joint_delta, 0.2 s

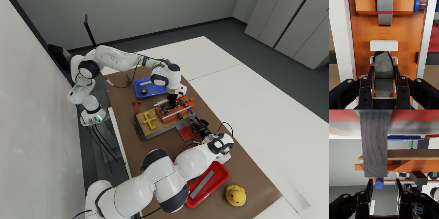R joints -9 47 14 -87 82 98 46, 678 -119 115, -3 100 -3, -100 -2 1, 42. L joints -40 23 2 -85 0 111 -38, 570 31 162, 1 1 -100, 5 -100 -1, 38. Camera 245 -528 951, 26 55 -79, 90 -43 0

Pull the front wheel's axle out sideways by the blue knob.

R499511509528503484523499 L500500500500500500500462
